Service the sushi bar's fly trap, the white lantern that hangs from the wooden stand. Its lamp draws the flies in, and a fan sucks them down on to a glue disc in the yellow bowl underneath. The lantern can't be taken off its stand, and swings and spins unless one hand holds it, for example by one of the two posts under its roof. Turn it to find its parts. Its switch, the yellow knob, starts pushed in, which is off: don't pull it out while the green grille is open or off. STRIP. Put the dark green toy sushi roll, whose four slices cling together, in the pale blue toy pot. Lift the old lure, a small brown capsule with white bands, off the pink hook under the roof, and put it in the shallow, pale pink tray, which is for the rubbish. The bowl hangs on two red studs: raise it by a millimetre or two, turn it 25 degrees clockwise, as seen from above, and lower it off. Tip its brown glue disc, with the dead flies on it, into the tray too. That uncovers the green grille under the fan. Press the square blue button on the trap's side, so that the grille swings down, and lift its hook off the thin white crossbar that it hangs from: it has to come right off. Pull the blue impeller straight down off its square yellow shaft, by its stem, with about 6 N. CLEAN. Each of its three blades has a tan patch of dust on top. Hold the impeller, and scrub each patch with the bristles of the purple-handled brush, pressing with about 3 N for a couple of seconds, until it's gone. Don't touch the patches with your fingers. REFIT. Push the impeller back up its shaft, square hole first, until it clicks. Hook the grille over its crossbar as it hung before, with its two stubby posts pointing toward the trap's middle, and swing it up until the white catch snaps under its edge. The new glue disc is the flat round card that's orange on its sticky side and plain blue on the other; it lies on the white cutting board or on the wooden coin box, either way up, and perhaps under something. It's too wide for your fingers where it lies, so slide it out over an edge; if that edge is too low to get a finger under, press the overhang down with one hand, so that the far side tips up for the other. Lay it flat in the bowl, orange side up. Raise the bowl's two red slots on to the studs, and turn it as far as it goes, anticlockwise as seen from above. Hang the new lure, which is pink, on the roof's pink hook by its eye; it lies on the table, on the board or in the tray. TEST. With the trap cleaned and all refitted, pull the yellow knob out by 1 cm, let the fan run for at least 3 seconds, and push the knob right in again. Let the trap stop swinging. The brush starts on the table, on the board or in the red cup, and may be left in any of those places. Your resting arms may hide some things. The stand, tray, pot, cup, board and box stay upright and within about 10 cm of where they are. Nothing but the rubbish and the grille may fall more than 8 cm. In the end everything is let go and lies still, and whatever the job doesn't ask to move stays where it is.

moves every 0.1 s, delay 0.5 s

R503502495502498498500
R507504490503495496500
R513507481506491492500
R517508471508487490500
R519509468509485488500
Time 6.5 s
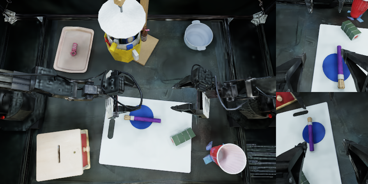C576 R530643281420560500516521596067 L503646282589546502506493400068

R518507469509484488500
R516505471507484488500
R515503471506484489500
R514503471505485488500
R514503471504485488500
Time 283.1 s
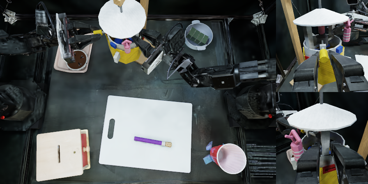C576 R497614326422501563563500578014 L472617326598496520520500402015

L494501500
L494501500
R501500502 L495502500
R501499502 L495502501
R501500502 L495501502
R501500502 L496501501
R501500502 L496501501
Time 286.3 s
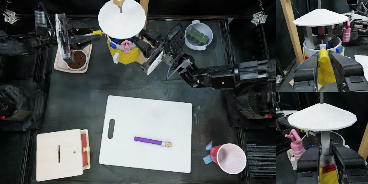C576 R497614325422501562562500578014 L471617326598496520520500402015

R501500502 L495502502
R501500502 L496502501
R501500502 L496502501
R501500502 L495502502
R501500502 L495502502
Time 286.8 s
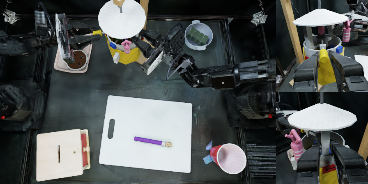C576 R497614325422501562562500578014 L471617326598496520520500402015

R501500502 L496502501
R501500502 L496502501
R501500502 L495502502
R501500502 L495502502
R501500502 L496502501
R501500502 L496502501
R501500502 L495502502
R501500502 L495502502
R501500502 L496502501
R501500502 L496502501
R501500502 L495502502
R501500502 L498502502
R501500502 L502502503
R501500502 L504501503
R501500502 L507502503
L506501503
L507502503
L508501503
L507501503
L504501502
L502501502
L502501502
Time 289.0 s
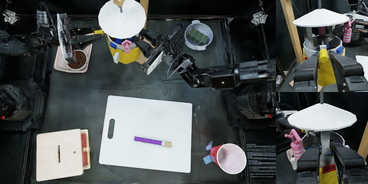C576 R497614325422501563563500578014 L473617326598496520521501402015

L502501502
L502501502
L502501501
L502501501
L502501502
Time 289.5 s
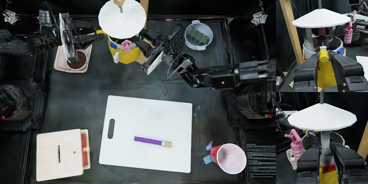C576 R497614325422501563563499578014 L474617327598496520521501402015

L500501501499499500525
L498500500499499500525
L499501499499500500520
L499501498
L499501497
L499501498
R500501500500500499528 L484502495
R500500500500500499528 L470502493
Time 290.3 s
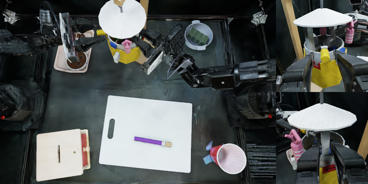C576 R497614325422501563563499578014 L474617327598496522522500402037

R500499500500500500521 L471502495
R500497500 L469503493
R500497500 L465505490
R500497500 L470503492
R510497492 L484504495
R517498485 L495505495
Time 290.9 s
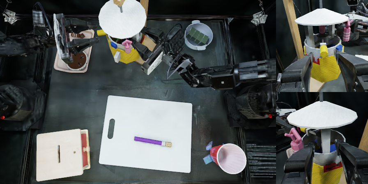C576 R497615326422503563563500578038 L469617326598495521521500402039

R520497481 L498504496
R513498484 L498504498
R511498486 L498504498
R511499489 L499504498
R510499487 L499503499
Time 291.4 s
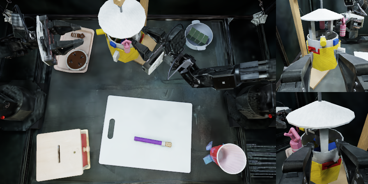C576 R499615325423502564564500577040 L458617324598495522522501402039

R509499488
R508500490
R507500491
R507501491
R507500490
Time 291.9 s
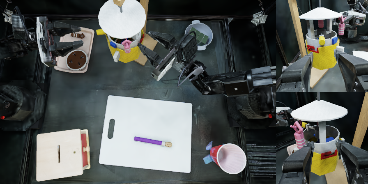C576 R505614320423502564564500577040 L458618324598496521521501402039

R505500491
R502500493
R501501495
R501500496
R500500496
